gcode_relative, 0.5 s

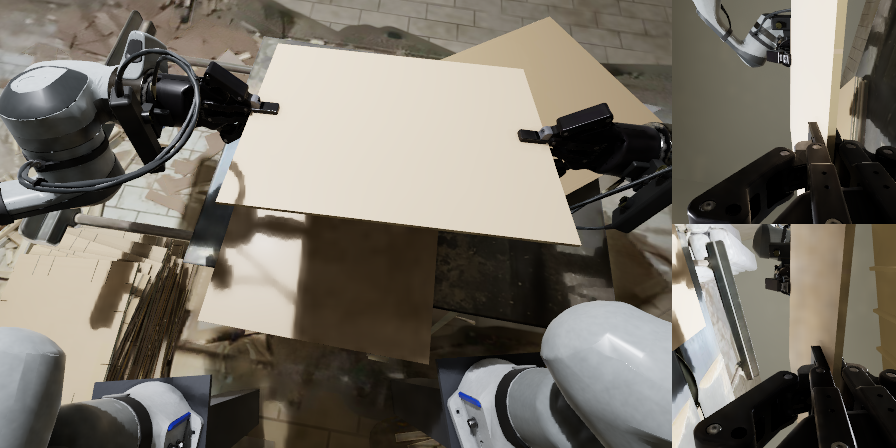R 364 -307 265, 17 98 1, 19 -5 98, 6. L 432 65 260, -17 -99 0, -19 3 -98, 6. Camera 76 2 676, 38 -5 -92, -6 -100 3

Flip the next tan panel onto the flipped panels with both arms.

T1 G91 G1 X-0.3 Y0.2 Z0.4 A-1.5 B-9.3 C0.0 S49.1
T2 G91 G1 X-0.1 Y-0.4 Z0.1 A-1.7 B-9.2 C-0.1 S0.0
